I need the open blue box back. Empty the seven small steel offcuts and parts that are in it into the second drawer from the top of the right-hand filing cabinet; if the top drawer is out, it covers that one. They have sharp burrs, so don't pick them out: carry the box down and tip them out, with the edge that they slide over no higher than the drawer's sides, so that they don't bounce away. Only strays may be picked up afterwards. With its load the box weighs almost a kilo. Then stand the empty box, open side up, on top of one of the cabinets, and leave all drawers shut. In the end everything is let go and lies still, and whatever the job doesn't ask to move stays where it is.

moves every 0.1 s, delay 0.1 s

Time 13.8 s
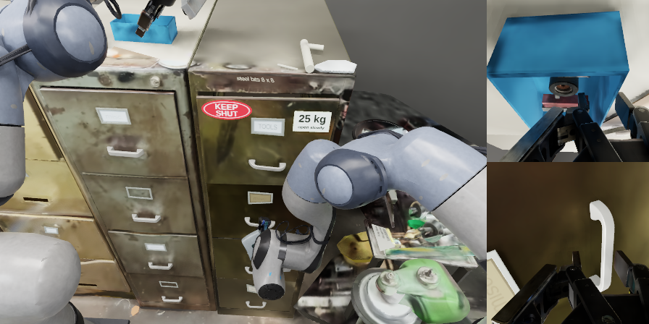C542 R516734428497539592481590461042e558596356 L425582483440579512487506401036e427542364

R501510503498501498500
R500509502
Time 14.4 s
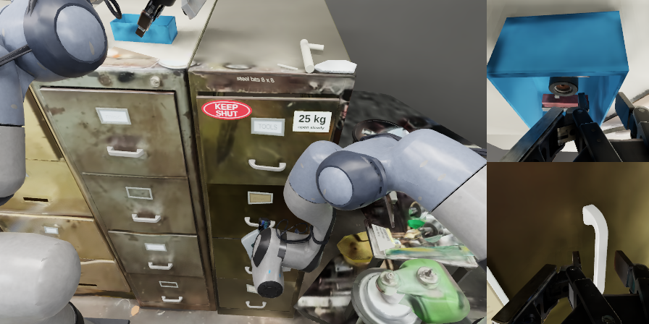C542 R516737429498541591483590459042e559599357 L425582483439579512487506401036e427542364

R500498500
R501497500
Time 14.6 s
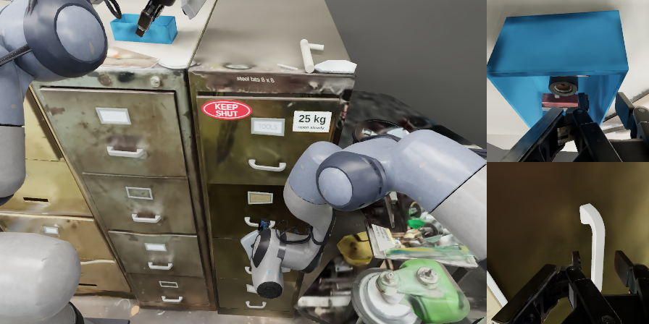C542 R516737429498541591483590459042e559599357 L425581483439579512487506401036e427542364

R501498500
R502498500
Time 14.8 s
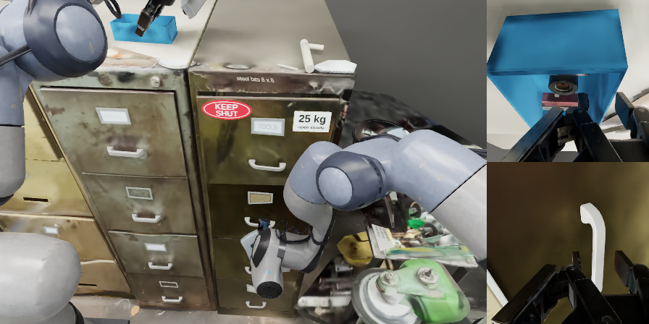C542 R516737429498541591483590459042e559599357 L425581483439579512487505401036e427542363

R501498500
R501498500
R501498499
R501498499
R501498499
R501498499
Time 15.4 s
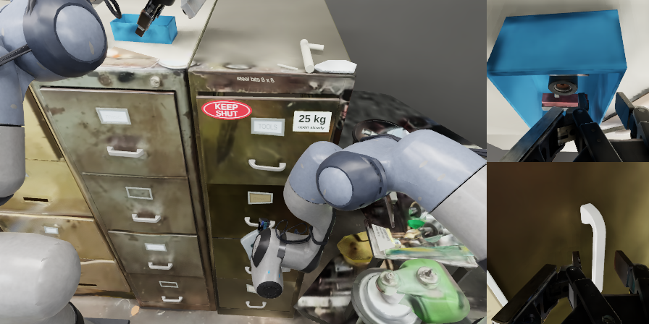C542 R516737429498541591483590459042e559599357 L425581483440579512487505401036e427542363

R501498499
R501498499
R501498499
R501498499500500500460 L500500500500500500464
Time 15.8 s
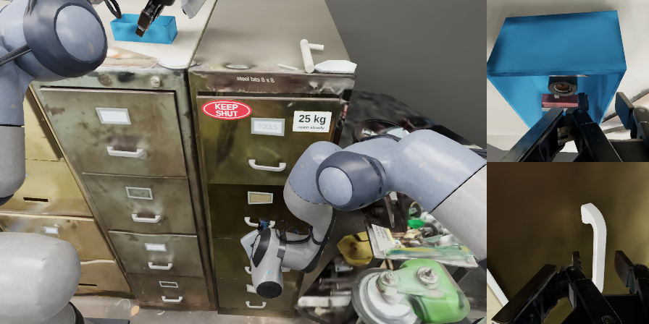C542 R516737429498541591483590459042e559599357 L426581483440579512487505401036e427542363

R501499499500500500460 L500500500500500500464
R501499499500500500460 L500500500500500500466
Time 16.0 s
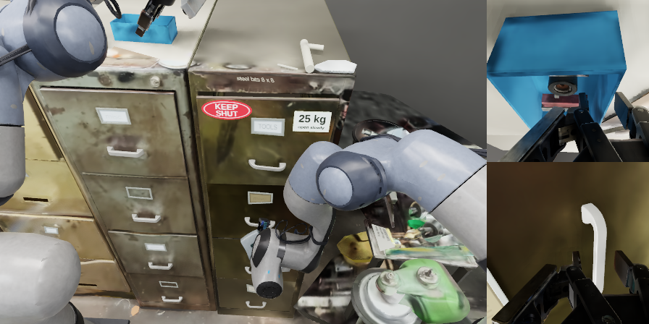C542 R516737429498541591483590459035e559599357 L426581483440579512487505401027e427542363

R501499499500500500473 L500500500500500500481
R501497500500500500487 L500500500500500500495
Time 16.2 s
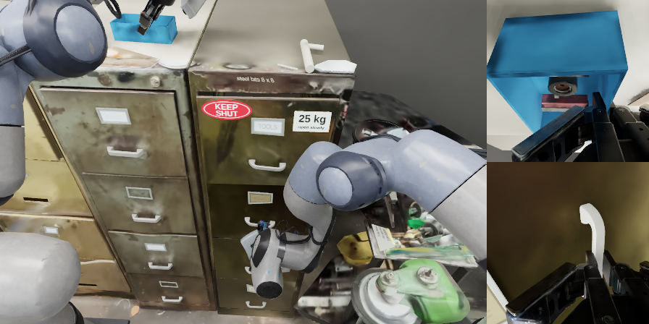C542 R516737429498541591483589459013e559599357 L426581482440579512487505401005e427542363

R501497500500500500486
R501497500500500500486
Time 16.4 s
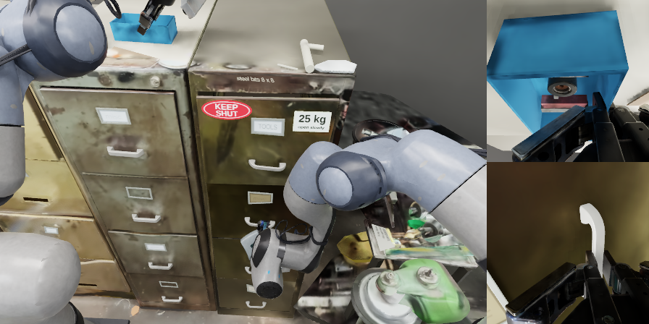C542 R516737429498541591483589459014e559599357 L425581482440579512487505401005e427542363

R501497500
R501497500
R501497500
R501497500
R501497489 L499491499500501500496
R500497477 L499482496500502500496
R499497458 L499473493
R498497441 L499465491501503500496
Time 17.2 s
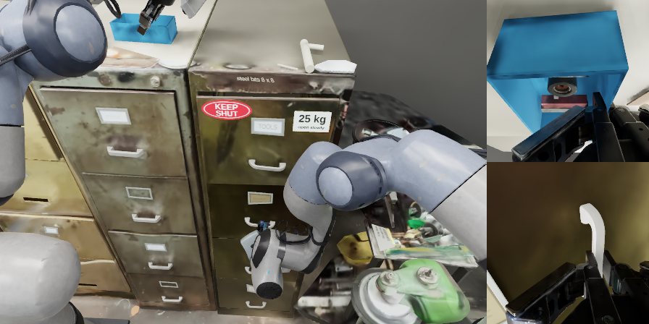C542 R516737428498541591483590459014e559599357 L426581482440579512486504401005e427542363

R497497425 L504459483501504502496
R496497416 L507455476501505503496
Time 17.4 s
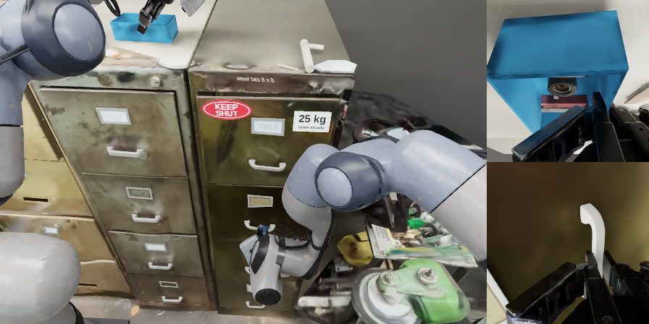C542 R516737423499540592483590460014e557599356 L426580481441580512485503401005e427541362

R496497411 L516459463500507505496
R496497411498498501490 L524463453499509507496
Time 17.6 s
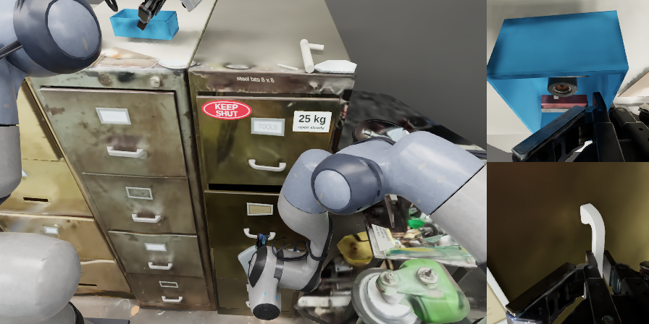C542 R515737414500540592483590461014e555598354 L428576478441580513482502402005e427538360

R496497415498498502490 L529467446499510508496
R496497419498498502490 L530470442500511508496
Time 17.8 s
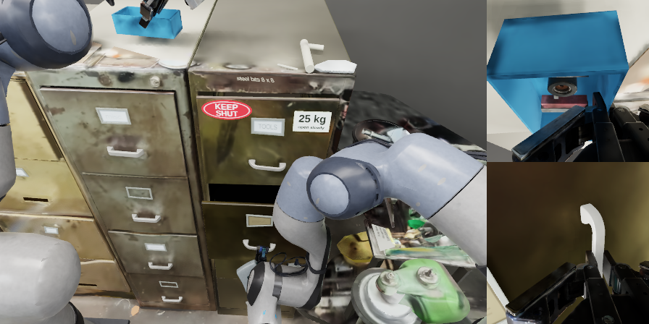C542 R515737402500540592483590461014e551597350 L432573472440579513478500402005e427533355

R497497424498498502490 L528472441501511508496
R497497427498498502490 L526473443502511507496
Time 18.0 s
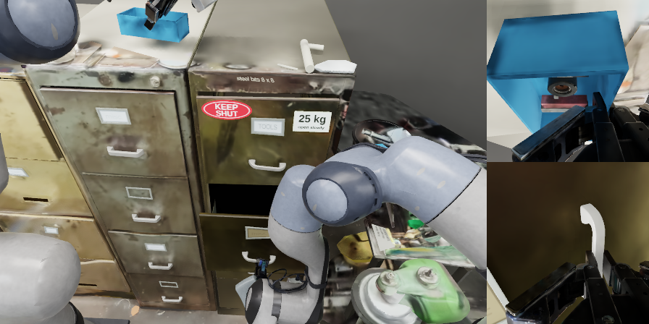C542 R514737390500540592483590460014e548597347 L438572464439578514473496404005e427528348

R497497429 L525474445504512506496
R497497430 L525475447505512505496
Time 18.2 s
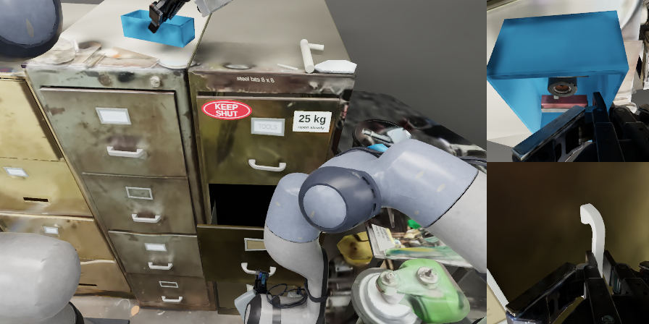C542 R514737380499541591484590459014e546597344 L443571454438577515468493405005e427523341

R497497431 L525476447505513505496
R497497430 L526476447506513504496
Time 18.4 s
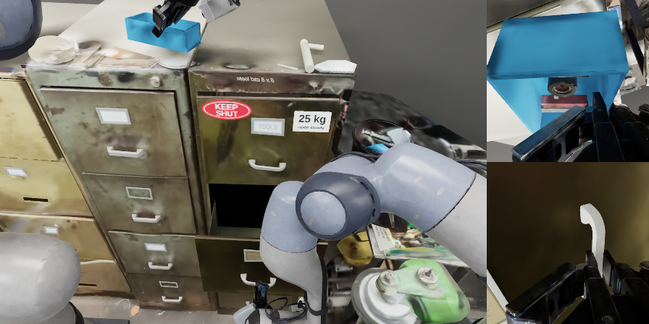C542 R513737370499542591484589458014e543597340 L447570446437576518463492407005e427519333

R498497438 L527476447506514503496
R498496445 L527476448506514502496
